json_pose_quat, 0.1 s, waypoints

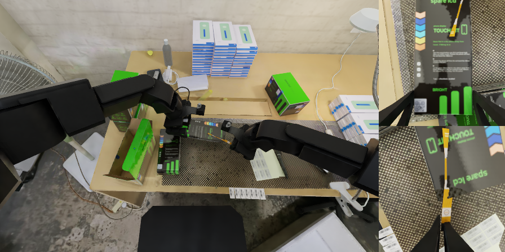R 451 -140 79, 15 34 -93, 90 -43 -1, 4. L 524 29 106, -6 -40 -91, -99 17 -1, 77. Base. Camera 217 23 647, 50 -1 -87, 0 -100 1
{"right": {"position": [0.451, -0.140, 0.079], "rotation": [0.105, -0.832, -0.521, -0.159], "gripper": 0.004}, "left": {"position": [0.524, 0.029, 0.106], "rotation": [0.157, 0.630, -0.748, 0.138], "gripper": 0.077}, "base": [0.000, 0.000, 0.000]}

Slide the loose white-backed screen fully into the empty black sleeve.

{"right": {"position": [0.465, -0.129, 0.083], "rotation": [0.117, -0.803, -0.562, -0.160], "gripper": 0.005}, "left": {"position": [0.524, 0.028, 0.107], "rotation": [0.160, 0.630, -0.747, 0.140], "gripper": 0.060}}
